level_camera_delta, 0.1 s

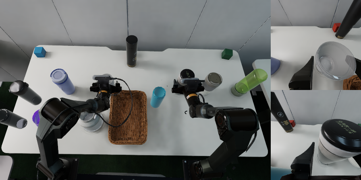R 286 799 427, -4 44 90, 100 -1 5, 95. L -136 838 432, 1 59 81, 100 0 -1, 97. Camera 923, 2 91 42, 100 -2 0

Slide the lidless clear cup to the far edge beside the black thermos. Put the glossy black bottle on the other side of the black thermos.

R500497501502500501460 L497509498497500500460
